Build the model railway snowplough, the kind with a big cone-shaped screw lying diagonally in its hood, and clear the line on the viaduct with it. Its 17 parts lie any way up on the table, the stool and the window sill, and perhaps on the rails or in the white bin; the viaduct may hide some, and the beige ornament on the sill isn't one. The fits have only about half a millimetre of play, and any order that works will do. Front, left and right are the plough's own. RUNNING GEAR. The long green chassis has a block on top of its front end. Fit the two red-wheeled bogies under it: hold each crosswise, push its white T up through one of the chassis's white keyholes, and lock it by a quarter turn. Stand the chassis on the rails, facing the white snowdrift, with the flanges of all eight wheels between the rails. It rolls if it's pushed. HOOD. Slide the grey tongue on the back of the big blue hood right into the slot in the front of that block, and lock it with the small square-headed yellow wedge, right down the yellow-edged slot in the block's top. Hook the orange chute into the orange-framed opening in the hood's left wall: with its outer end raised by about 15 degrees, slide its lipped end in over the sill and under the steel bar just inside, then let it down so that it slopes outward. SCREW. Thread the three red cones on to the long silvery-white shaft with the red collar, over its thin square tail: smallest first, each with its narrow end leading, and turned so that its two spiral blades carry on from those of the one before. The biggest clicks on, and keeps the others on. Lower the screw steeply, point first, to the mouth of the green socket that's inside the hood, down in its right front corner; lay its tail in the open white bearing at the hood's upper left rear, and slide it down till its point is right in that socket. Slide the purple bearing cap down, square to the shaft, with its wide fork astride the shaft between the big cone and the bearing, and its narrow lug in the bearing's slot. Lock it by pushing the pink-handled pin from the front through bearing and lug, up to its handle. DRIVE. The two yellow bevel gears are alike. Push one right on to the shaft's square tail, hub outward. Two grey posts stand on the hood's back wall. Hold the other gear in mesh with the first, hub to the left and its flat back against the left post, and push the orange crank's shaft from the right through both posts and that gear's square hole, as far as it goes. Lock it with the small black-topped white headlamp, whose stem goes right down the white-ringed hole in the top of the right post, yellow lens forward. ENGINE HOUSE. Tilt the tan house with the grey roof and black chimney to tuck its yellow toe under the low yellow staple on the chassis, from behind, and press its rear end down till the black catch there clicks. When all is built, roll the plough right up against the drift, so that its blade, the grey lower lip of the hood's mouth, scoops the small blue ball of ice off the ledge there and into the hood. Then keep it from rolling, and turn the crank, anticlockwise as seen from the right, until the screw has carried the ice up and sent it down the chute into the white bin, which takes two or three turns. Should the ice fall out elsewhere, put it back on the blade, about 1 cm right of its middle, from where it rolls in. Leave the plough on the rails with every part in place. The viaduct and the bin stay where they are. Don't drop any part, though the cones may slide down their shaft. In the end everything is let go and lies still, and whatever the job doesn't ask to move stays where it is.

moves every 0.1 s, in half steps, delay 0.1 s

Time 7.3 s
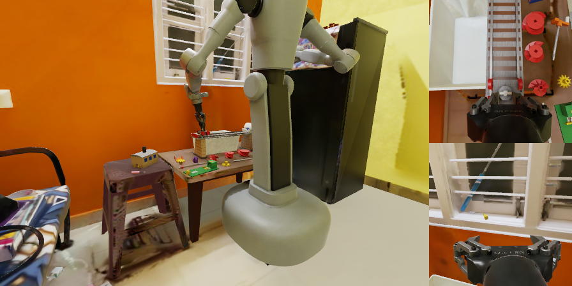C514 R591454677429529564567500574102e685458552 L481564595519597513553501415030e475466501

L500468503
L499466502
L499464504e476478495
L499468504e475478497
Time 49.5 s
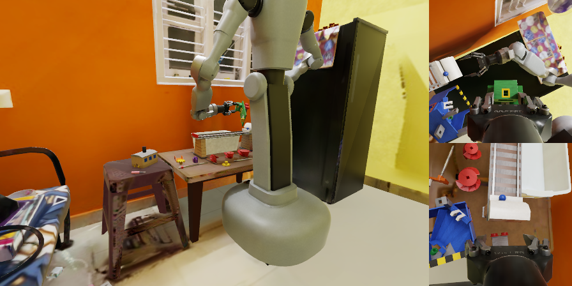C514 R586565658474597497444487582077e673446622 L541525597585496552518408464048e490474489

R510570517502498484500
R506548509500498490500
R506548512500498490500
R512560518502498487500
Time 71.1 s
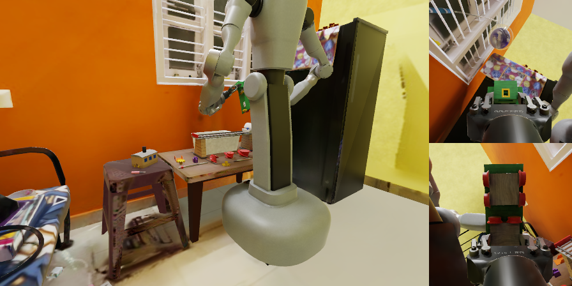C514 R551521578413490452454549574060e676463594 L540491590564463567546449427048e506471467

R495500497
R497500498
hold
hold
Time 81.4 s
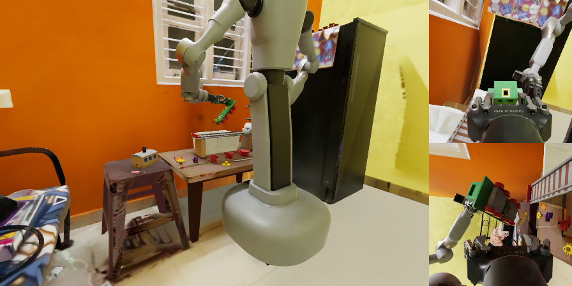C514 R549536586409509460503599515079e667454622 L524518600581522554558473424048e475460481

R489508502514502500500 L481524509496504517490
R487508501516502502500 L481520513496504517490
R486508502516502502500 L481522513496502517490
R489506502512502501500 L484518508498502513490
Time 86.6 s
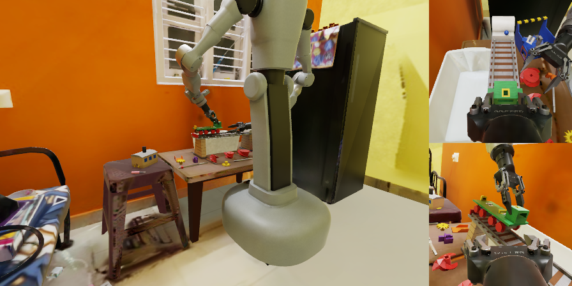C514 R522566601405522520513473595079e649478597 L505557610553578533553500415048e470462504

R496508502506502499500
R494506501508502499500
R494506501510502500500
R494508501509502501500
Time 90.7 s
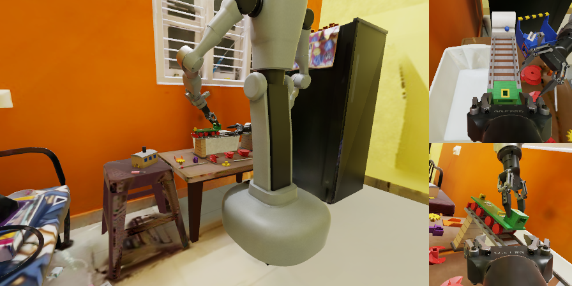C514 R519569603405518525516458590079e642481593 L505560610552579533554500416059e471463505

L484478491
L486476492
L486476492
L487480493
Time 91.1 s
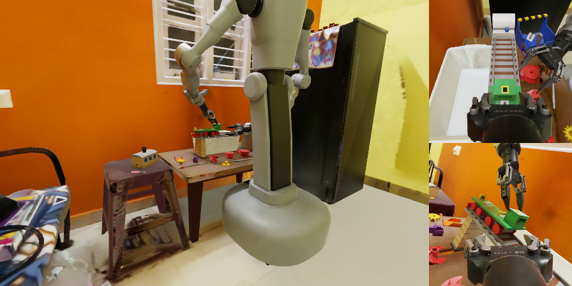C514 R519569603405518525516458590079e642481593 L502556608552579533554500416059e469461502

L487480493
L487478491
L484476491
L486476492
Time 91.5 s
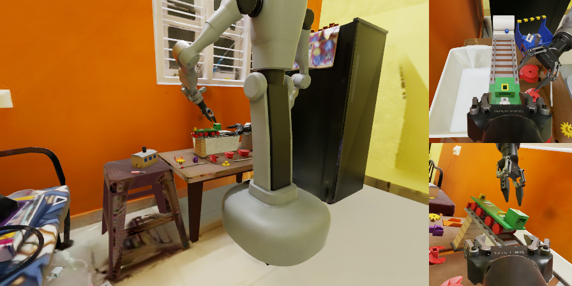C514 R519569603405518525516458590079e642481593 L499552606552579533554500416059e467458500

L493486495
L498496499
hold
hold
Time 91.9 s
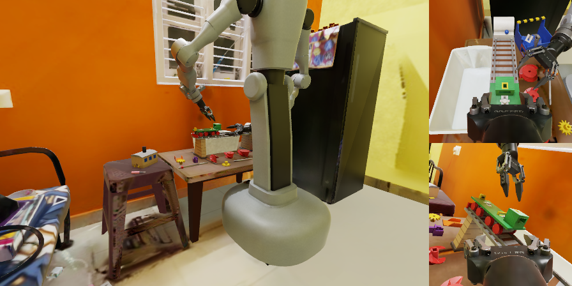C514 R519569603405518525516458590079e643481594 L497550606552579533554500416059e466457499

hold
R530504499501494491460
R559506500502488480460
R574506506503488478460
R568498504504488481472
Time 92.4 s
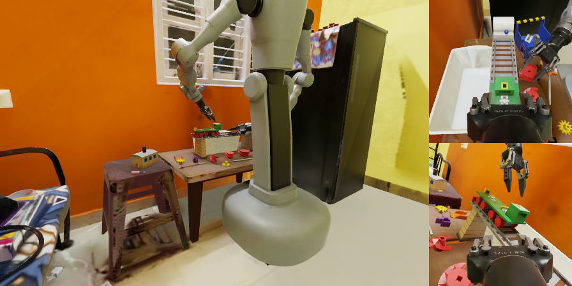C514 R527570603406527521507456590044e650477598 L497550605552579533554500416059e466457499

R567498499503488478484
R568500502502488480493
R568498502502488480500
R569500503503486478500
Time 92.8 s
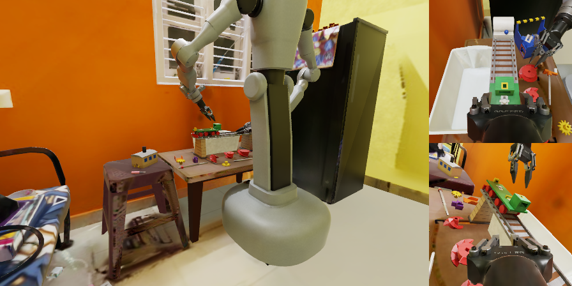C514 R540571603410541514493454589023e662468605 L498550605552579533554500416059e466457499

R566500503502488480500
R567500506503488478500
R570500501503488478500
R566500503502488480500
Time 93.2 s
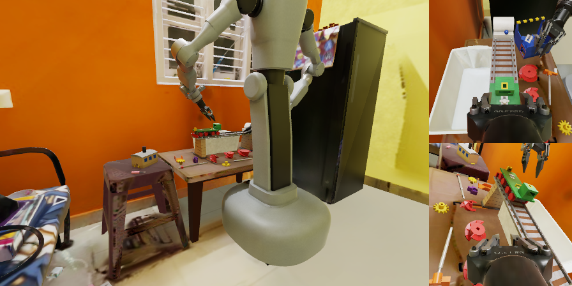C514 R554572603417555507477455586023e671459611 L498550605552579533554500416059e466457499

R566502500502488480500
R570502506503488478500
R569502503503488478500
R568502504503488478500
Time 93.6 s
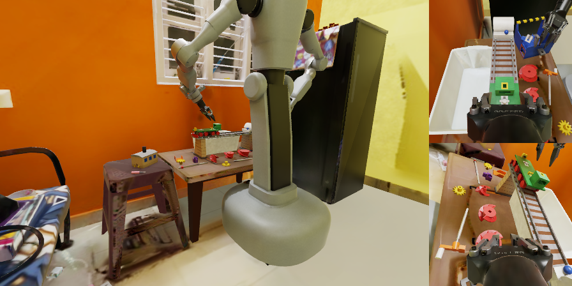C514 R569573604427568502463458583023e677450615 L498550606552579533554500416059e466457499

R569502503503486478500
R567502506502488480500
R567506506501488478500
R571510507502488477500
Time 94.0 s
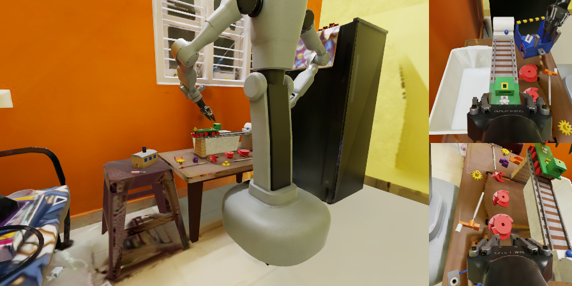C514 R582574604438579496450464579023e681442617 L498550606552579533554500416059e466457499

R567510509503490478500e517474500
R567514509501490478500e514478500
R567516509497490476500
R568518514499490477500
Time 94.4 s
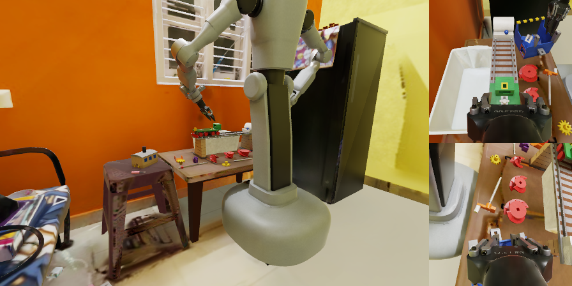C514 R596577604453588492438474574023e684437618 L498550606552579533554500416059e466457499

R566520515498490479500
R571526514497492476500
R565526519499494477500
R541516512499496487500
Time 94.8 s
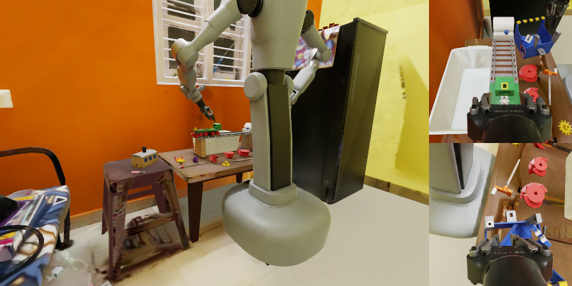C514 R609581606468594487430486570023e684436620 L498550606552579533554500416059e466457499

R533514509498496489500
R535514506497494488500
R532514510500496490500
R526512509500496490500
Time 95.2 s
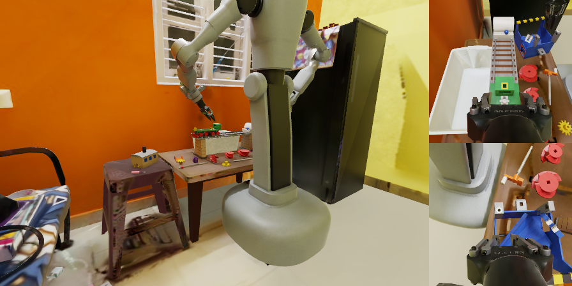C514 R616584608477596485427493568023e683436621 L498550606552579533554500416059e466457499

R522510503499496492500
R514508508499498494500
R518508506499498494500
R517506504499498494500
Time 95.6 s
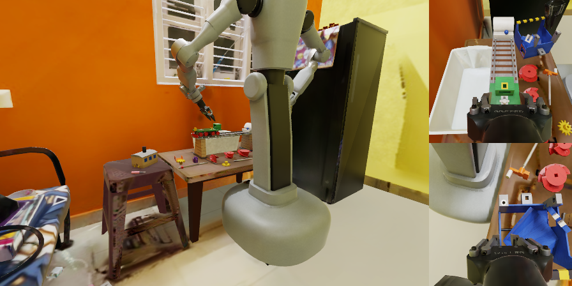C514 R620586608482597484426497567023e682436621 L498550606552579533554500416059e466457499

R517506504499498494500
R515506503501498496500
R510504503
R506502502
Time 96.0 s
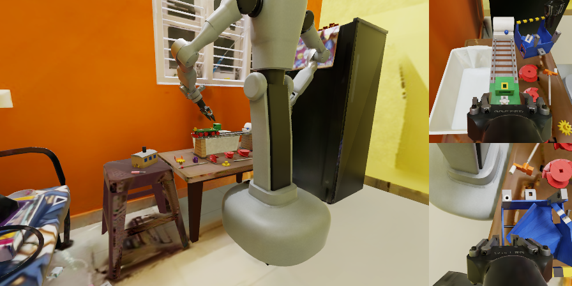C514 R623587609485597483425500566023e682437621 L498550606552579533554500416059e466457499

R503502502
hold
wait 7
R496516495
R493530493
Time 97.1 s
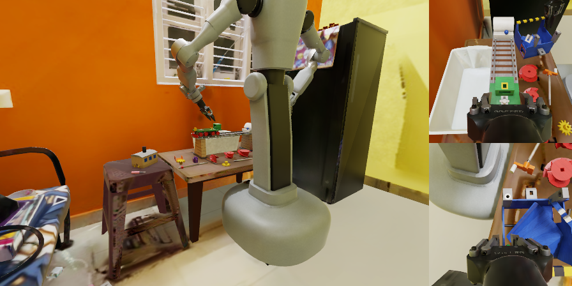C514 R623588609486598484425500566023e681437621 L498550606552579533554500416059e466457499

R493528490
R499524492
R500524493
R500520493
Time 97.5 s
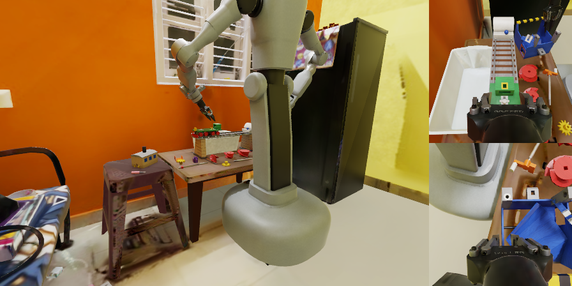C514 R621593608485598484425500566023e679441621 L498550606552579533554500416059e466457499

R500518493
R501514496
R499514494
R499514494
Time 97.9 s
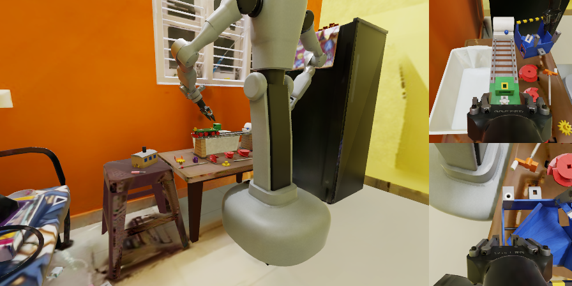C514 R621596607485598484425500566023e677444621 L498550606552579533554500416059e466457499

R499514494
R502508494
R502502497
hold
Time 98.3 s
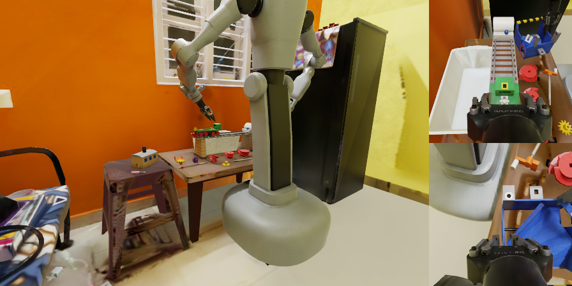C514 R621598607485598484425500566023e676446620 L498550606552579533554500416059e466457499

hold
hold
hold
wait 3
R502500501500500500477
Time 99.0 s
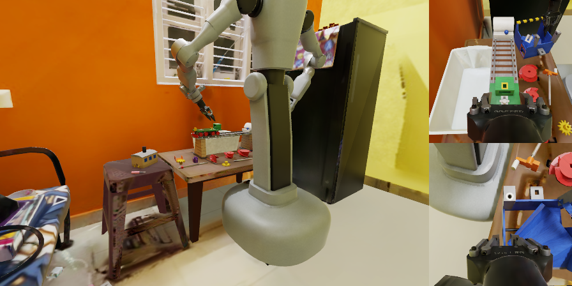C514 R621598607485598483425500566023e676446620 L498550606552579533554500416059e466457499

R502500501501500498477
R502500501501500498487
hold
hold
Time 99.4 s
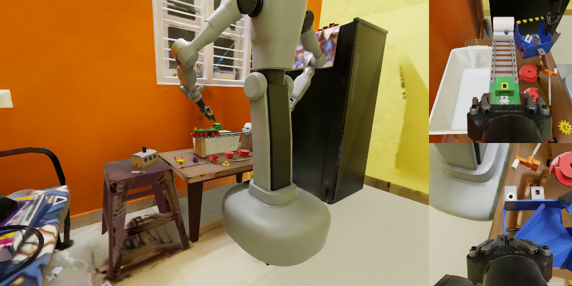C514 R621598607486598484425500566004e676446620 L498550606552579533554500416059e466457499

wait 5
L498498496504500498500e501500491
L487494484512500494500e508502469
L470490466519498491500e515500442
L452486454523496492500e516496426
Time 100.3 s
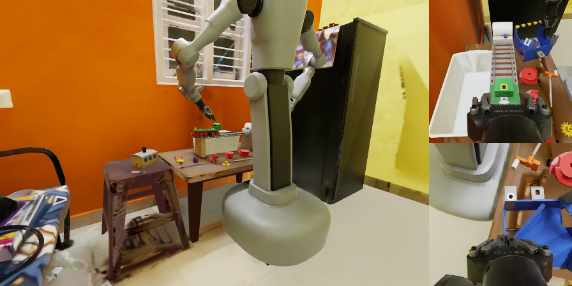C514 R621598607486598484425500566004e676446620 L497549604555574538553504415059e467457495

L446482449526496494500e517490424
L447482450522496496500e515488434
L464488464513498499500e510490458
L485494487e503496482
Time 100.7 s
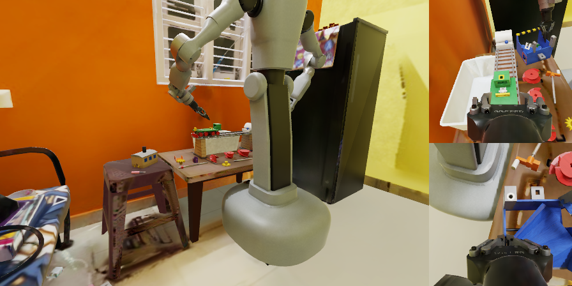C514 R621598607486598484425500566004e676446620 L487545594557565550555516418059e470456482

L497498498
hold
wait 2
R500476500
R500450500
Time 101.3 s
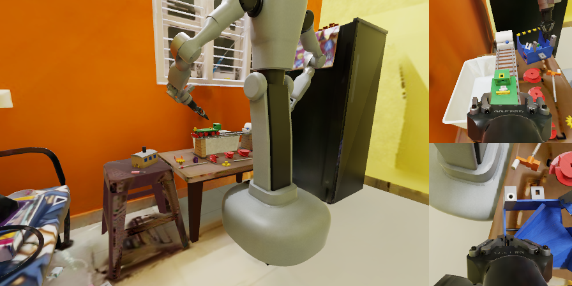C514 R621597607487598484425501566004e677445620 L486545593557564551555517418059e470456480

R495428504
R487418505499500502497
R486402512498500496497
R484390518497500493497
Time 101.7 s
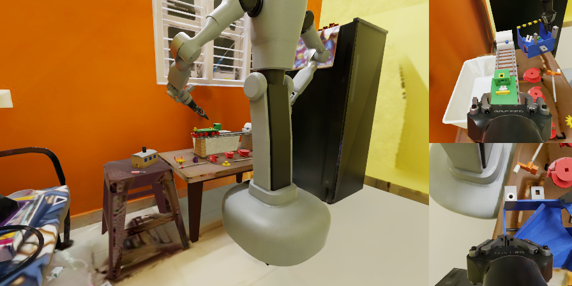C514 R624584607490598483425504566004e682435622 L486545593557564551555517418059e470456480

R481382523500500493497
R482380522499500492497
R474382519497500493497
R469388520498502496497
